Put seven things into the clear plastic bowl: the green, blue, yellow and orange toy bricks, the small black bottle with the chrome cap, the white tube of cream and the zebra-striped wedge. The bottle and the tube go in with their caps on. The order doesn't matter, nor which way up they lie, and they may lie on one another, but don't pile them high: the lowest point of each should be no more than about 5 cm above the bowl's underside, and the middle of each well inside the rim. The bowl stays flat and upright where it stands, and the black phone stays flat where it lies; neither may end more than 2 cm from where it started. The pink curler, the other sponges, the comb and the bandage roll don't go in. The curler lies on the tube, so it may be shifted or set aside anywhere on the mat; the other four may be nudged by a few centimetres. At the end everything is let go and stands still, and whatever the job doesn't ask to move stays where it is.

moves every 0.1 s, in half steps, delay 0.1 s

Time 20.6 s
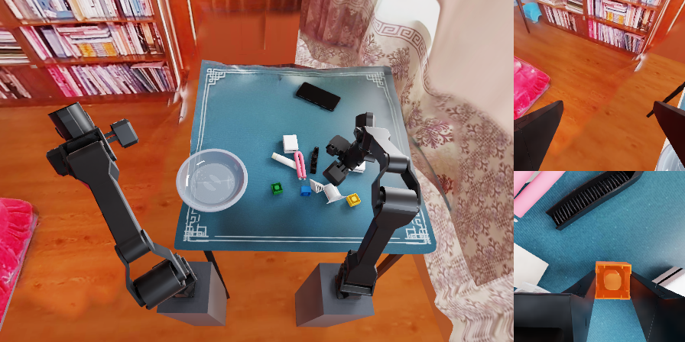C560 R571725380482597519570499571027 L401662363457565563584503555087

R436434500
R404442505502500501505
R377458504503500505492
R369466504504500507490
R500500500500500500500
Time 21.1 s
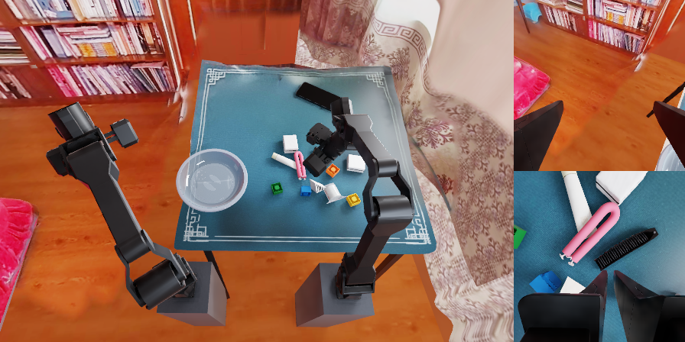C560 R550711381480596520570499572008 L401662363457565563584503555087

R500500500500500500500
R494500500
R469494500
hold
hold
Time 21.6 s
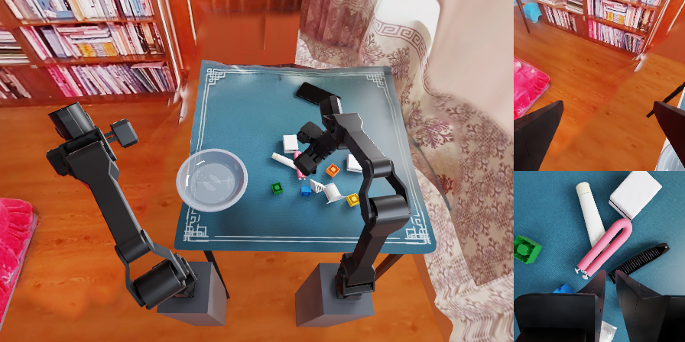C560 R547711381480596520570500571010 L401662363457565563584503555087

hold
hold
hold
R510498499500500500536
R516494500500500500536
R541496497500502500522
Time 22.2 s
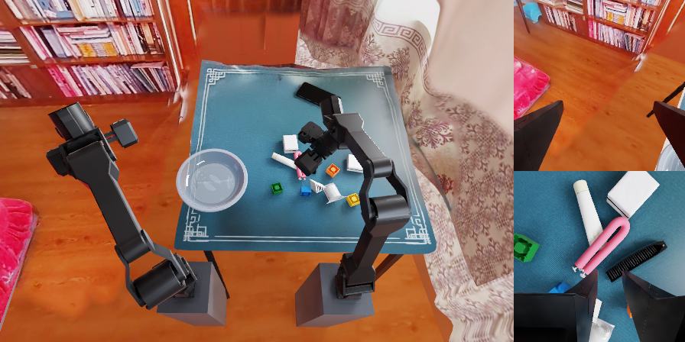C560 R548710381480596520570500571035 L401662363457565563584503555087

R561498494
R578506492499504496500
R587516492497506495500
R573526493497504497500
R556530493
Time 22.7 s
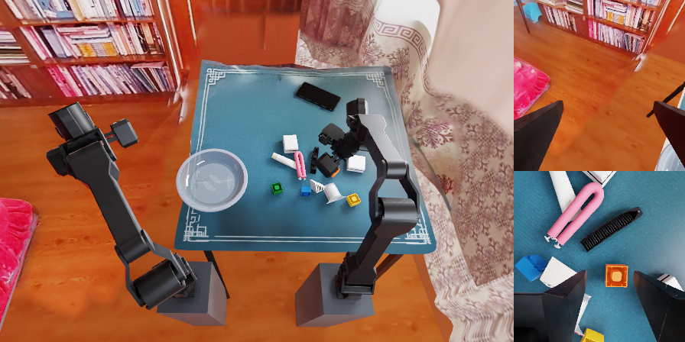C560 R565712379482596520573499569047 L401662363457565563584503555087

R526528495
R510520499500502500500
R502512499
R500504500
hold
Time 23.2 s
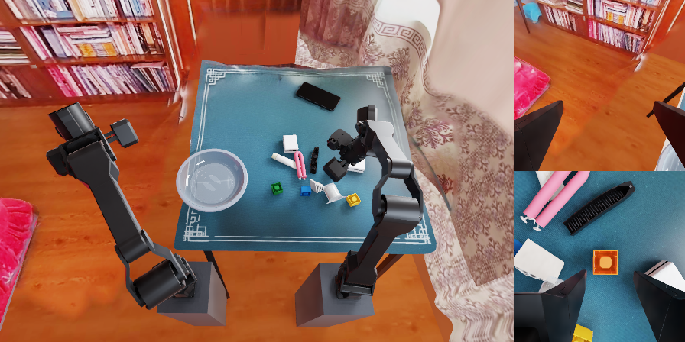C560 R570717379483596520573499568047 L401662363457565563584503555087

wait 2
R497512503
R493526506
R491544506
R490550511
R492544508
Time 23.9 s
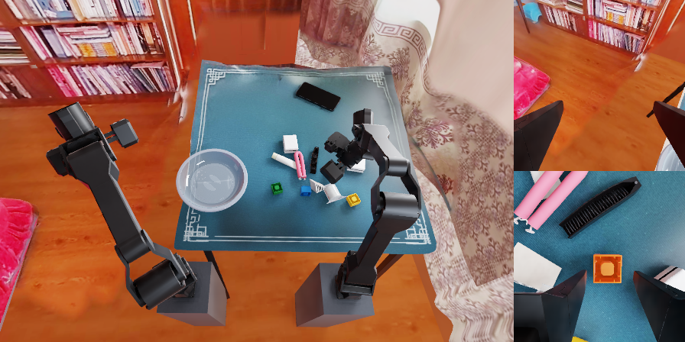C560 R569722380482596520573499568047 L401662363457565563584503555087

R495530505
R499516502498502501495
R500504500500502500495
R500500500500500500490
R500500500500500500490
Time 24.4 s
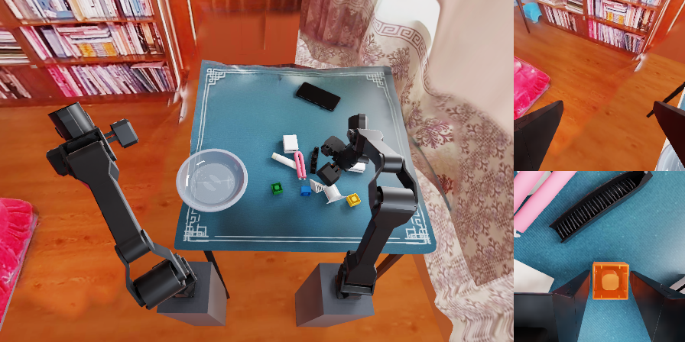C560 R568728380483597519574500568038 L401662363457565563584503555087

R501500502500500500490
R500500500500500500490
R500500500500500500495
R499502498500500500490
R499502498500500500490
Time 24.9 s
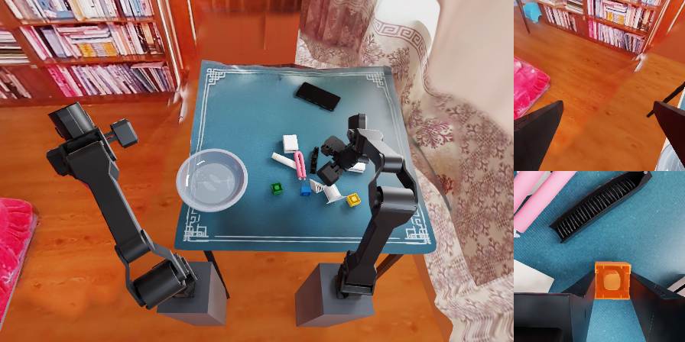C560 R568728381483597519574500568028 L401662363457565563584503555087

R500500500500500500495
R500500500500500500490
R501498502500500500495
R500490500500500500495
R499478498500500500495
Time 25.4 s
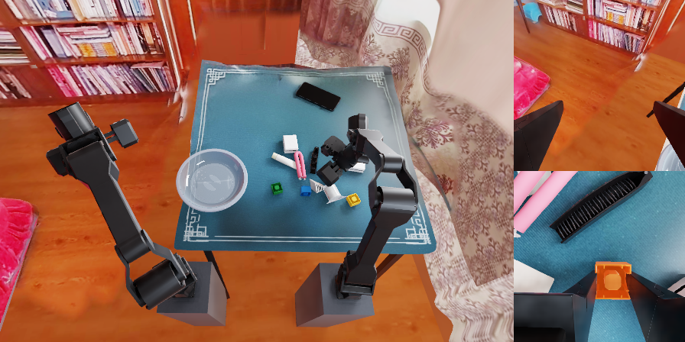C560 R568728380482597519574500568026 L401662363457565563584503555087

R490458501500500500505
R478444502
R441446503502500501500
R407456502
R381466503503498505500
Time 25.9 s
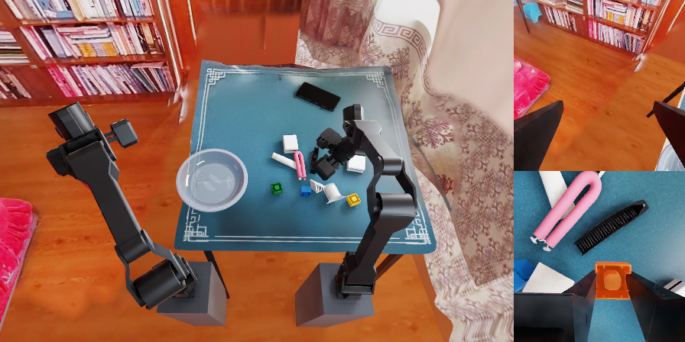C560 R557717381482596520573500568026 L401662363457565563584503555087

R372472501506498507500
R366480502506498507500
R364484503506498507500
R366488502506500509500
R368492502506500509500
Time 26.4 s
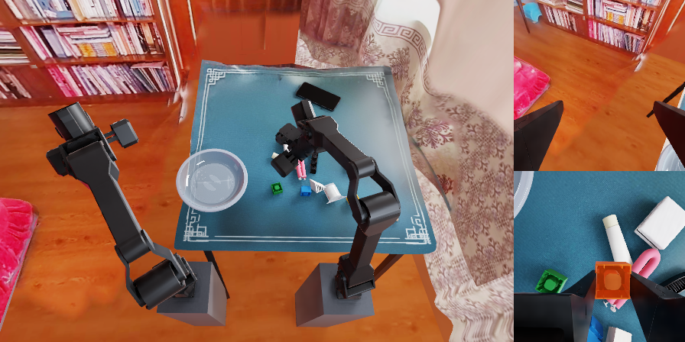C560 R527712381478595523572500569027 L401662363457565563584503555087

R366494502506498509500
R364498503506498509500
R365498505508498508500
R364498503508500508500
R366502502506500507500
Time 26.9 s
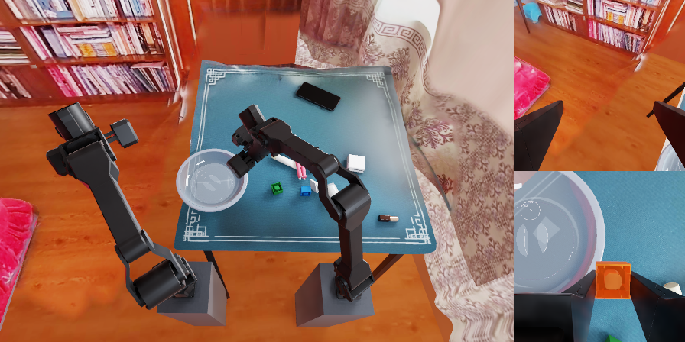C560 R493712381471591528571501570027 L401662363457565563584503555087

R366508502504498507500
R381512503
R397516502
R428524502502502501500
R452530500
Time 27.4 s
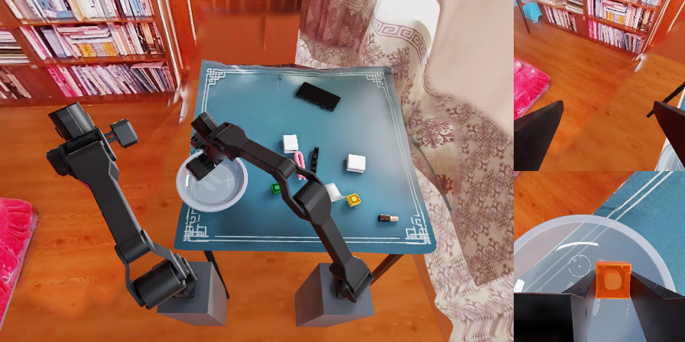C560 R463716381468590531570501571027 L401662363457565563584503555087

R480540501
R492544502
R501534502
R501524502
R501510502
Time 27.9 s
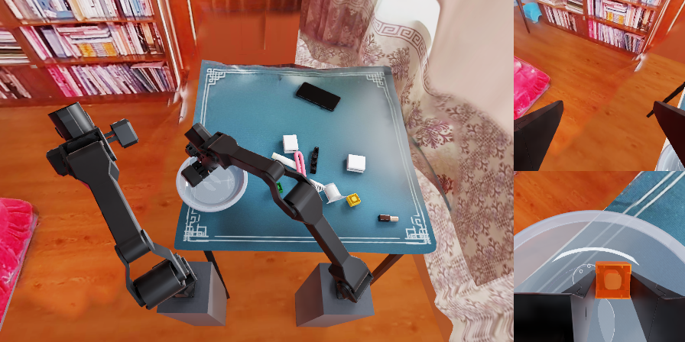C560 R460726381468589531571500571027 L401662363457565563584503555087

R501504502
R500500500500498500514
R501500502500500500511
R500500500500500500506
hold
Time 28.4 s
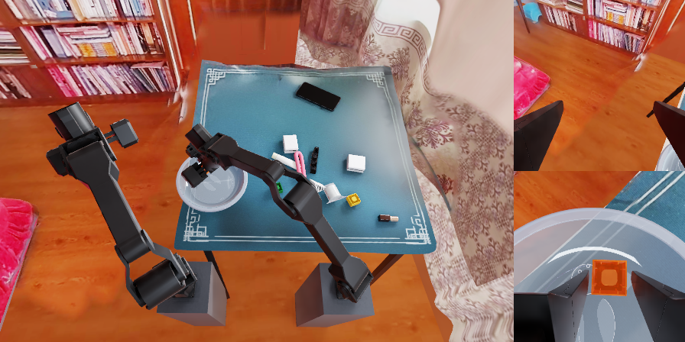C560 R460727382468589532571500571038 L401662363457565563584503555087

hold
hold
hold
R500488500
R500474500
R504458499
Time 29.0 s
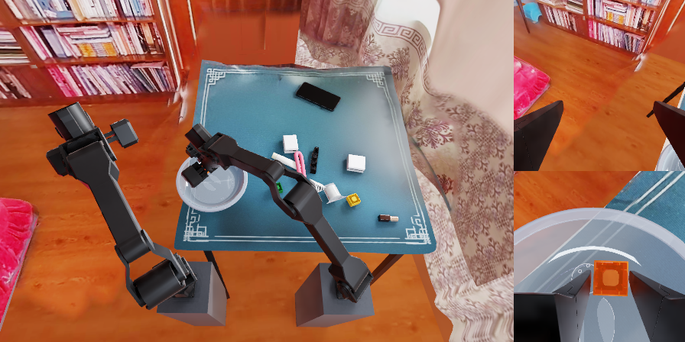C560 R460726381468590531571500571038 L401662363457565563584503555087

R510446499
R545452490500502500509
R574466482500502500509
R607480476498506499505
R622482470497508497500
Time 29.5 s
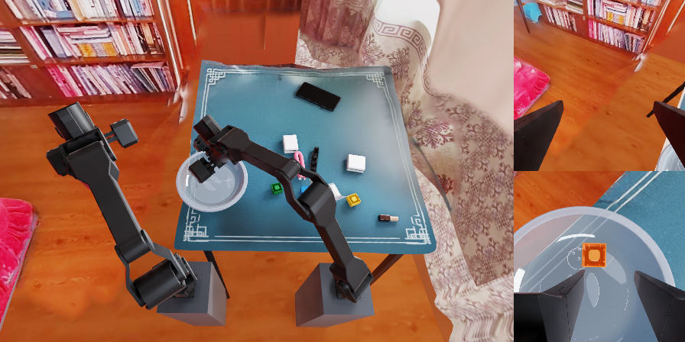C560 R470715379469590532572500569048 L401662363457565563584503555087

R632486467495512497500
R632490467495514495500
R634492467495516495500
R634494467494518493500
R633498465492518494500
